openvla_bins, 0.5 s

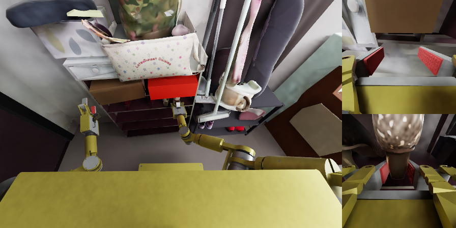R 43 -102 947, -9 -58 81, 99 -9 5, 35. L -480 -62 683, -35 -81 46, -1 49 87, 73. Base. Camera 596, 0 -56 -83

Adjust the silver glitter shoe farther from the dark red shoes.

128 128 128 129 129 127 0 128 136 123 128 128 128 222 128 128 128
